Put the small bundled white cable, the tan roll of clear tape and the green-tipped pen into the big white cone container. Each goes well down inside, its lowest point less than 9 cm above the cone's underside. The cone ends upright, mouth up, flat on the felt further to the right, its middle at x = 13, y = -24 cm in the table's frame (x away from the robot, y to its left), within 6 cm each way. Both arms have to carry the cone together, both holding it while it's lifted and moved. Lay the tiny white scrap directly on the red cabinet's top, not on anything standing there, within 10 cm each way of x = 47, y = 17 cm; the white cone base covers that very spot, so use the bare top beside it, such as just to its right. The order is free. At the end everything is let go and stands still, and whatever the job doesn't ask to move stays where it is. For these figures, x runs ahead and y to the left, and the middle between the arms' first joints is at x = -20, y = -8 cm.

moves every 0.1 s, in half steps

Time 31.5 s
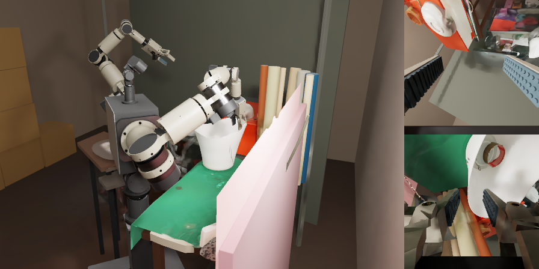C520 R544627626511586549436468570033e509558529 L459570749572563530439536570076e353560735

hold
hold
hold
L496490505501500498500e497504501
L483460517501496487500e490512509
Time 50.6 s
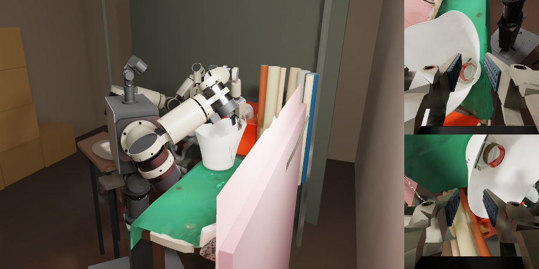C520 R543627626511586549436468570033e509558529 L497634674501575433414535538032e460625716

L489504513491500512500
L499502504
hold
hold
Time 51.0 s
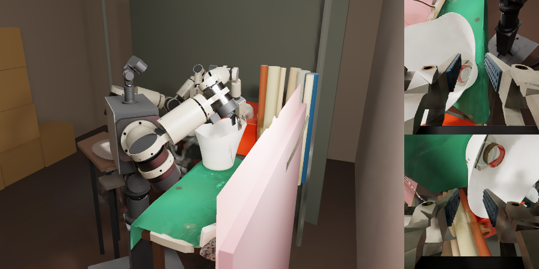C520 R543627626511586549436468570033e509558529 L497634675499573432413533537033e459625718

hold
R503518508 L498516489500500500496
R504536517503502499500 L498530478
R503544519500502500492 L498536471498500499493
R505544519500500500492e493512529 L497536469498498499495e490540505
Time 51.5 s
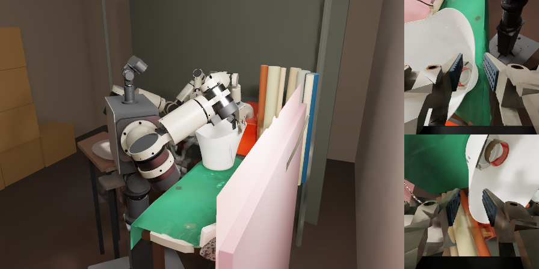C520 R544635629511586550437467570029e510561532 L496641670499572431413534536028e459632715

R503538520500500500492e489510528 L498532473499498502494e486528514
R505530515 L498528482
R501516509 L500514489
L499502497
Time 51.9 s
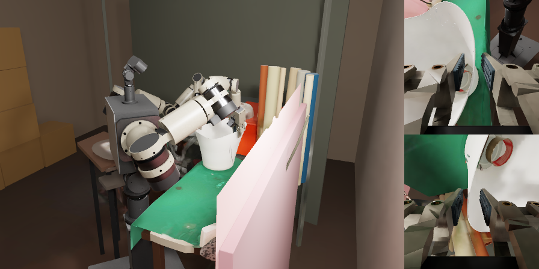C520 R545640632511586550437468570024e509563536 L496645667499572431413533536024e457636716

hold
hold
R500500500500500500482 L500500500500500500482
R500500500500500500482 L500500500500500500482
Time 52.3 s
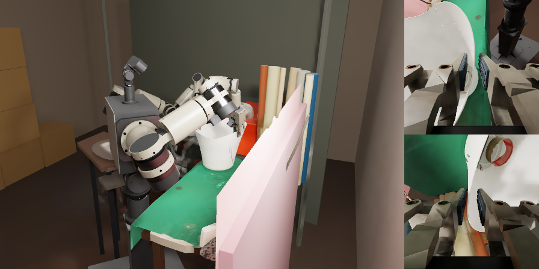C520 R545640632511586550437468570011e509563536 L496645667499573431413533536013e457636716

R500500500500500500491 L500500500500500500490
hold
hold
hold
R500500500500500500505
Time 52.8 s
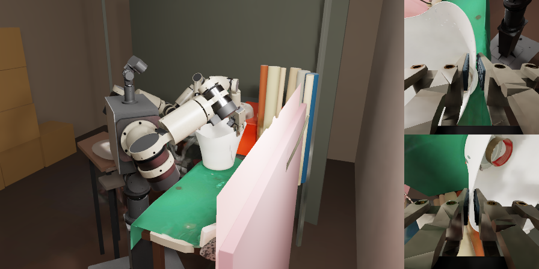C520 R545640632511586550437468570006e509563536 L496645667499573431413533536010e457636716

hold
hold
hold
R499478491 L499478491
R498456484 L498456484
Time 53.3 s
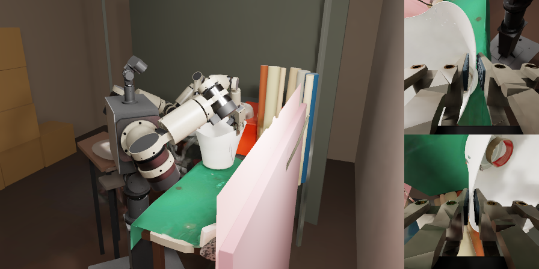C520 R545637631511586550437468570006e508561534 L496642665499573431413533536011e458634715

R498464463 L496466460
R495480440 L494482438e506492479
R494492422 L492492422e504500474
R493498414e483458422 L492500417
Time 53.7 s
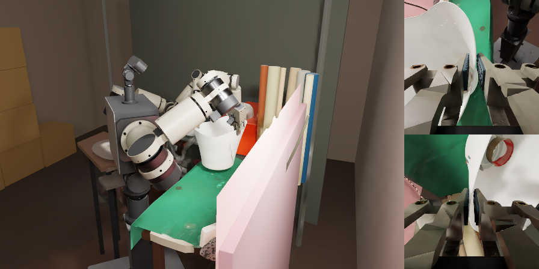C520 R544633619511586550436468570006e507555523 L495638654499573431412533536011e460632710

R495496410e479462423 L489500412
R495498410 L490498410
R492498411 L489500412
R491498413 L489500412
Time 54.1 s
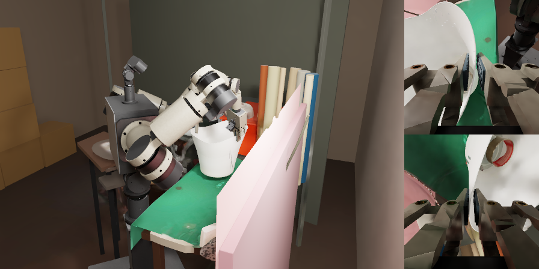C520 R541633597511586550437468570006e503548504 L492638632499573431413533536011e461634697

R491498413 L489500412
R492498411 L489500412
R491498413 L487498411e498490456
R493498414 L489500412e497488458
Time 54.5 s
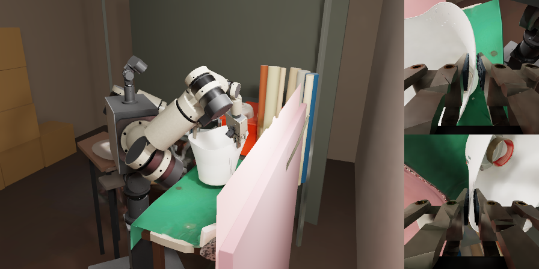C520 R539633577511586550437468570006e499547486 L490638612499572431413533536011e461633686

R493498414 L489500412
R491498413 L487500411
R493500424 L489504425
R495506436 L491506436
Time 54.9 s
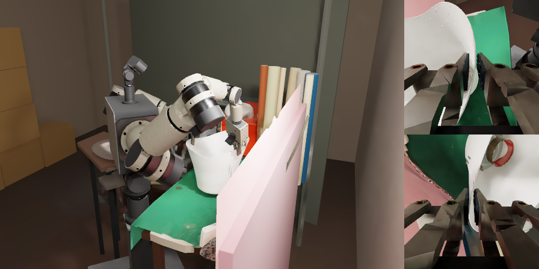C520 R537634559511586550437468570006e494549470 L488639594499572431413533536011e459631676

R495516459 L495516457
R497522480 L495524479
R499524487 L497526486e500510511
R498526489 L498526489e500510515
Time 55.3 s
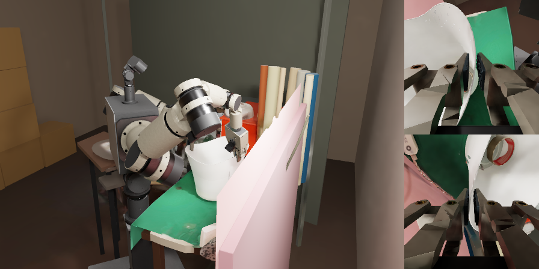C520 R537639554512586550437468570006e493551466 L488644589499572431413533536010e458632674

R498514493 L501518498
L500504500
hold
hold
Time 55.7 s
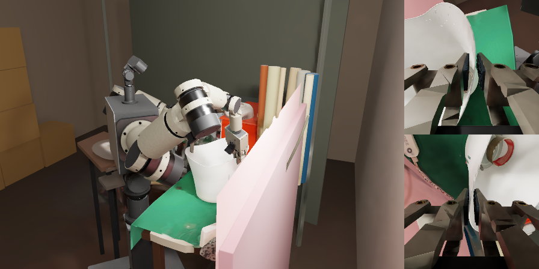C520 R537640554511586550437468570006e493551465 L488645588499572431413533536010e458633675

R500500500500500500522 L500500500500500500518
R500500500500500500522 L500500500500500500518
R500500500500500500515 L500500500500500500513
hold
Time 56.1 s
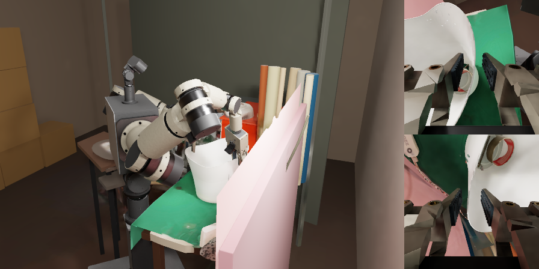C520 R537640554511586550437468570027e493551465 L488645589499572431413533536026e458633675

hold
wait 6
R497482490 L502482518
R495466481 L501464535
R496452471 L502452555501502498500
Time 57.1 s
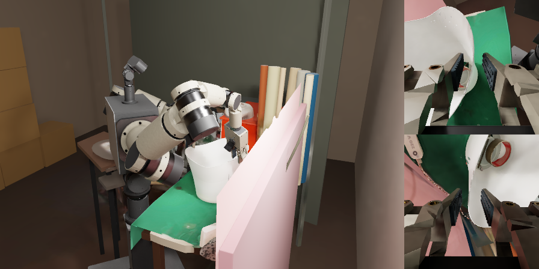C520 R536635550511586549437468571027e490552462 L487640594498573431413533537026e460630678

R496442460 L505446571503504497500
R501444453 L510468590510518487500
R504452450 L512492601516530476500
R503464458 L518512608522536472500
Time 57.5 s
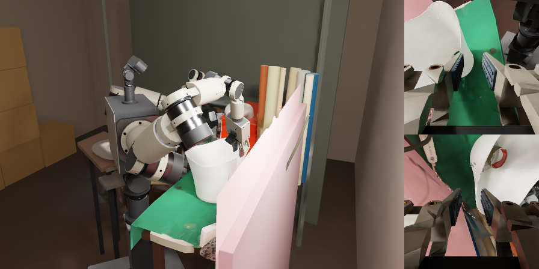C520 R536624540511586549437468571027e485554454 L489635615497579439426539555026e462623687

R505476472 L522524609524540471500
R503488486 L524536580529542470500
R501496498 L528546550531544469500e500494478
L527554525533542470495
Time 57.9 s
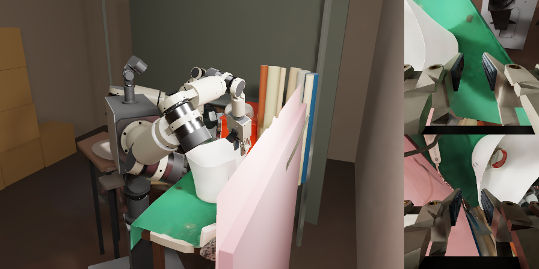C520 R536622537511586550437468571027e484556452 L495644631500592460459536583026e463619690

L527560513533542470495
L527566502535544471493
L530570499536544469500
L532570495536544469494
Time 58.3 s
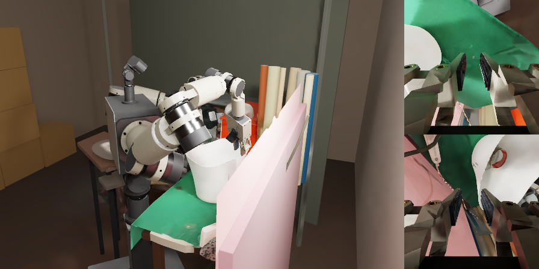C520 R536622537511586550437468570027e484556452 L502659631514598484497516599019e462621684

L534572496536542469500
L530568495525528480500e491544475
L526564493512514492500e489550474
L524566483503508499500
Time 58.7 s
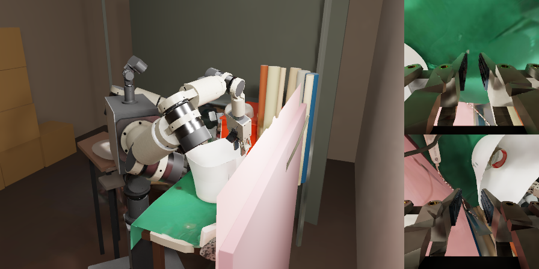C520 R536622537511586550437468570027e484556452 L510674630526597496516500599016e460629680

L529568486
L523556490
L516544493
L508522497e494518487
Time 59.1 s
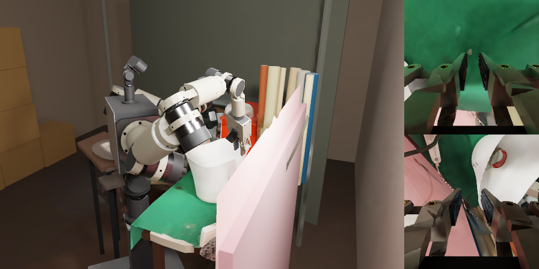C520 R536622537511586550437468570027e484556452 L514685628525597496517500599016e459633678

L501504498e495512490
hold
hold
hold
L501502498
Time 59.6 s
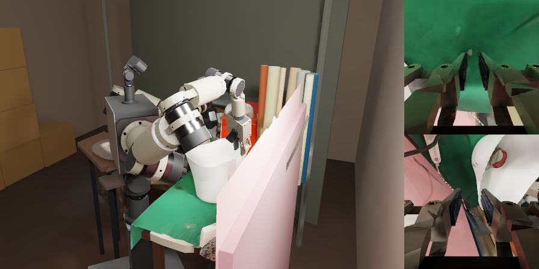C520 R536622537511586550437468570027e484556452 L514685628525597496517500599016e458634677

L503504499501498498500
L503504499
L501504498
L501504498
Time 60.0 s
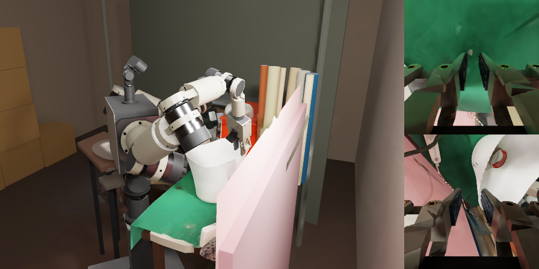C520 R536622537511586550437468570027e484556452 L515686627526596496516499599016e458634677

L503504497
L501502498498498499500
L501502498
L503504499
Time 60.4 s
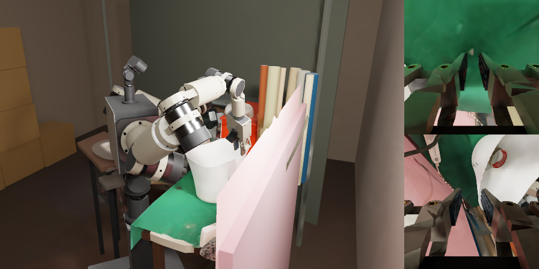C520 R536622537511586550437468570027e484556452 L515687627526596496515500599016e458635677

L503504499
L501504498501498498500e495510490
L501504498e495510490
L501506496
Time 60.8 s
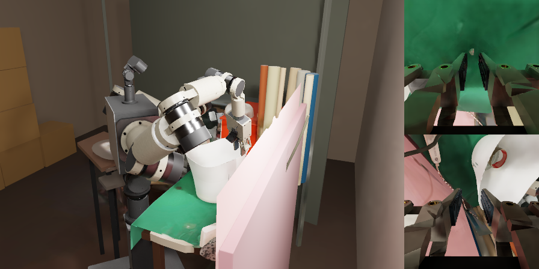C520 R536622537511586550437468570027e484556452 L515687627527596496514500599016e457636676

L503502499
L501502498
L501504498
L501504498501498498500
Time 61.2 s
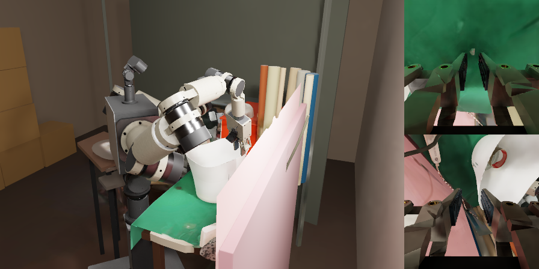C520 R536622537511586550437468570027e484556452 L516688626527596497514500599016e457636675

L503504499
L503506499
L501504498
L501504498
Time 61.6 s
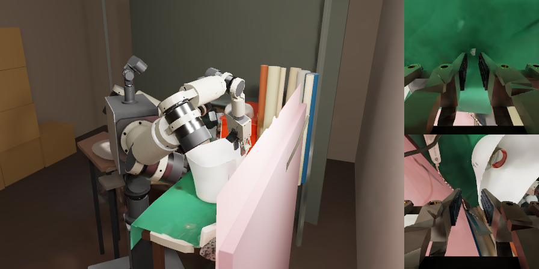C520 R536622537511586550437468570027e484556452 L516689626528596497513499599016e457637675

hold
L500502500
L500504500
hold
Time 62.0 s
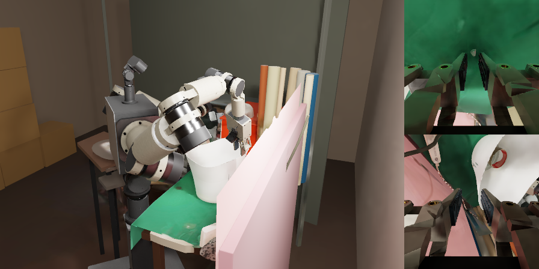C520 R536622537511586550437468570027e484556452 L516689626528596497513499599016e457637675

hold
L500502500
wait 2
L500502500
hold
L500502500
hold
L500502500
L500504500
hold
L500500500
hold
L500498500
L498496499
hold
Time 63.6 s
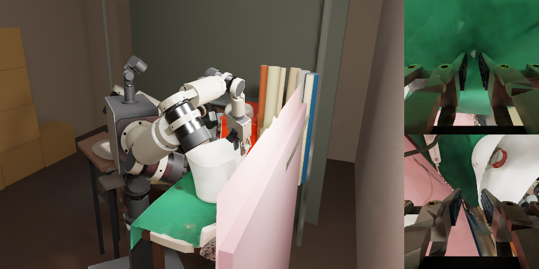C520 R536622537511586550437468570027e484556452 L516690626528596497513499599016e457637675

hold
hold
hold
L500502500
L500504500
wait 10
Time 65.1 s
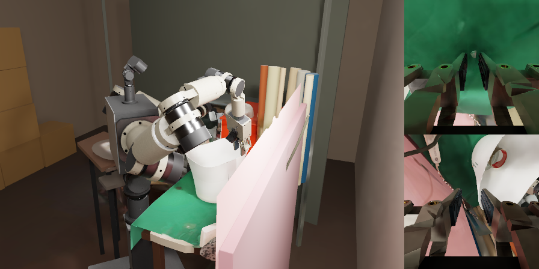C520 R536622537511586550437468570027e484556452 L516690626528596497513499599016e457637675

L500500500500500500490
L500500500500500500490
L500500500500500500494
hold
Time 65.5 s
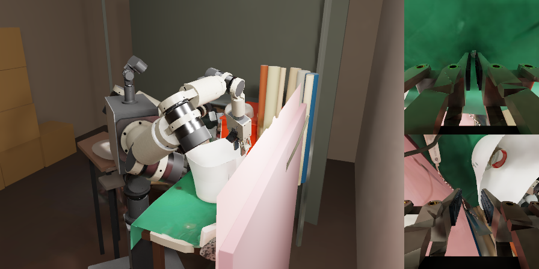C520 R536622537511586550437468570027e484556452 L516690626528596497513499599006e457637675

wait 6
L500494500
L500488500
L500468511498498489500
L501448520496496477500
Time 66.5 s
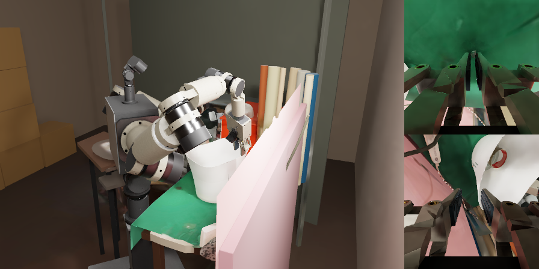C520 R536622537511586550437468570027e484556452 L516685628534594496512500599006e457638679

L519446540495504479500
L536442555494512483500
L547440568494514483500
L551436572495516481500
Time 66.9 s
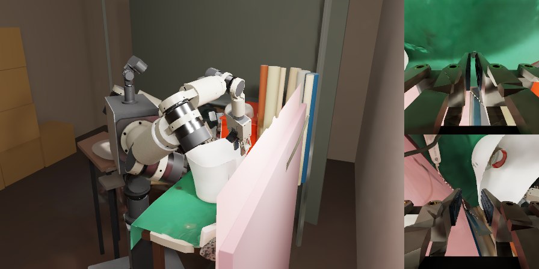C520 R536622537511586550437468570027e484556452 L522674638545589489520502598006e458639691

L553436572495516481500
L553436574494516483500e497506551
L553436574494516483500e497506542
L550436569494516483500
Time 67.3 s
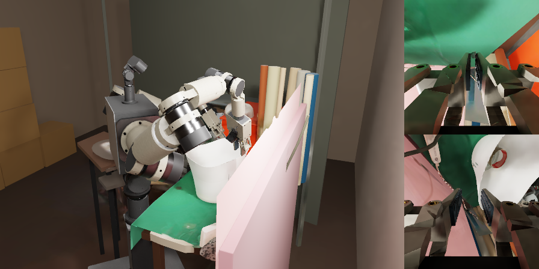C520 R536622537511586550437468570027e484556452 L536657655556580477535502594007e458639705

L551436574494514483500
L551436574494514483500
L551436574495516481500e499490530
L551438574495516481500e500488522
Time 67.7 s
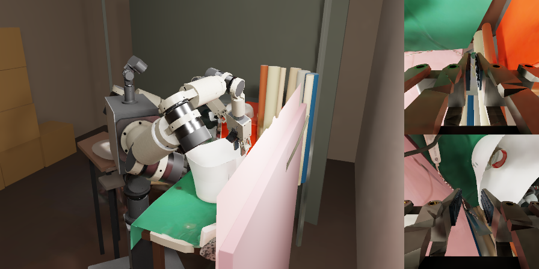C520 R536622537511586550437468570027e484556452 L547643671563569466547500588007e458636713

L544456562495496485500
L537472553497476486500
L527484541499462487500
L519492533498450489500
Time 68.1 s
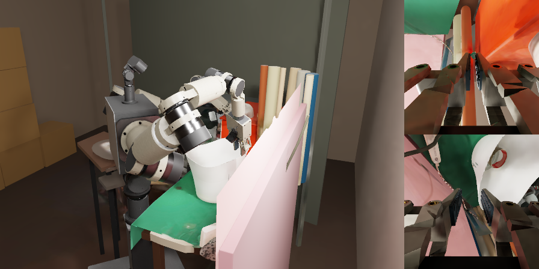C520 R536622537511586550437468570027e484556452 L555637683577561481526498597007e457638714

L519494529499448487500e502532451
L521496530499450487500e504526439
L519500523498452489500
L518500524500454489500
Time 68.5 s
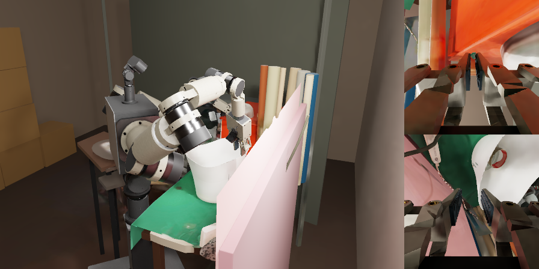C520 R536622537511586550437468570027e484556452 L559636690584553513485499599007e458642703

L517500517499462491500
L516504513498468493500
L525510514500482496500
L530516512e501500486
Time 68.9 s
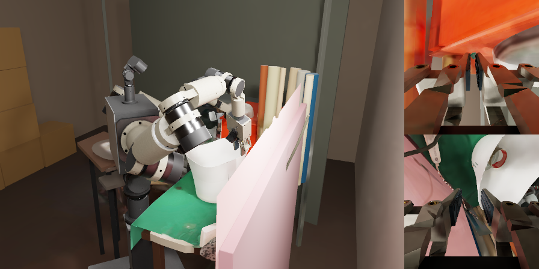C520 R536622537511586550437468570027e484556452 L563637693582550529467500594007e458641696

L529518514e501502487
L528520511
L515512506
hold
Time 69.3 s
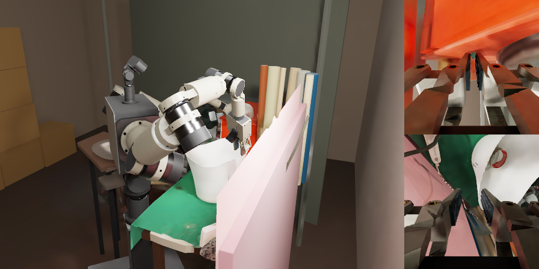C520 R536622537511586550437468570027e484556452 L569641696582550529466500594007e458641695

hold
hold
L500498500500500500510
L500498500500500500511
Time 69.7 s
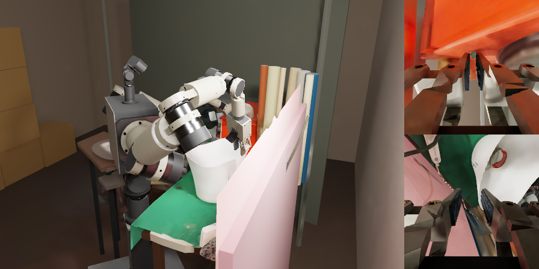C520 R536622537511586550437468570027e484556452 L569640696582550529466500594008e458641695

L500500500500500500508
hold
hold
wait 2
L487484495
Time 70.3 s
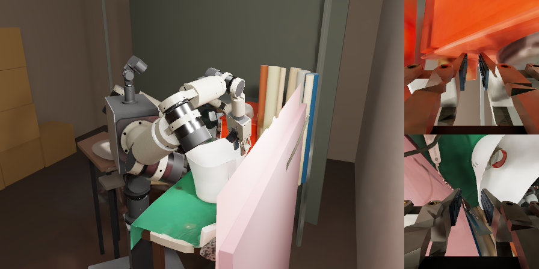C520 R536622537511586550437468570027e484556452 L568640695582550529466500594016e459641695

L472470489
L461458485500500500509
L455450482500502500509
L463458485500502500511
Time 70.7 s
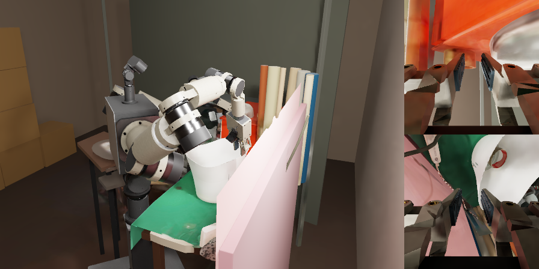C520 R536622537511586550437468570027e484556452 L560632693581550529467500594023e459639694

L470468488500500500507
L485482494
L498494499
hold
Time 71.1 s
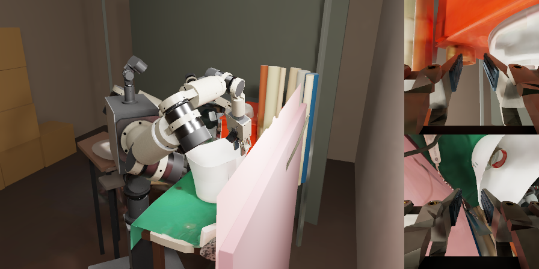C520 R536622537511586550437468570027e484556452 L557628691581550529467500594029e460637694

Le498506493
Le498506493
hold
hold
